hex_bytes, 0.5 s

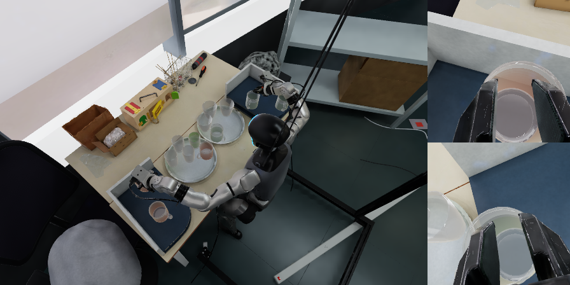R 227 988 944, -56 61 57, 73 3 68, 19. L -332 992 426, -72 55 41, 48 -3 88, 24. Camera 1164, 0 85 52, 100 0 0

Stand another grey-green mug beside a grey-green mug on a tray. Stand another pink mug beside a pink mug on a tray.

7E18798007C780A838BEE7F875281C8518247CDB15
